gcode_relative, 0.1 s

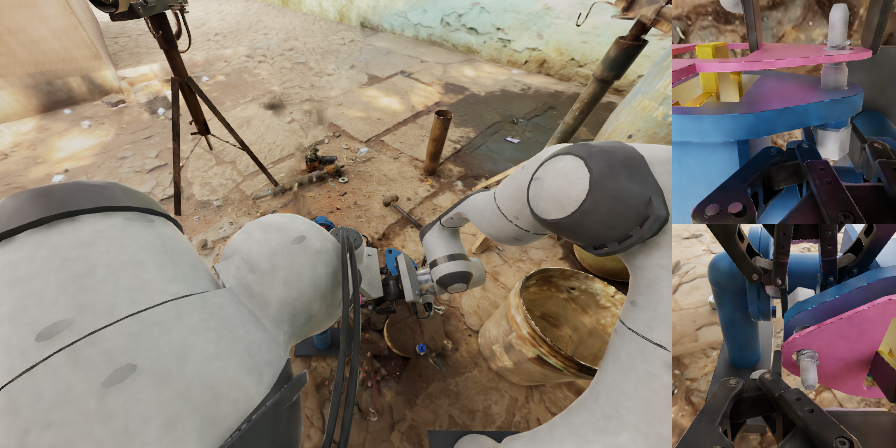R 405 -83 168, -2 91 -41, 100 4 3, 70. L 387 -14 172, 6 4 -100, -100 -4 -6, 29. Camera 60 -12 919, 64 1 -76, 1 -100 -1

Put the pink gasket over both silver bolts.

T1 G91 G1 X0.1 Y0.9 Z0.1 A0.0 B0.0 C0.0 S30.2
T2 G91 G1 X0.5 Y0.0 Z0.2 A0.0 B0.0 C0.0 S0.0
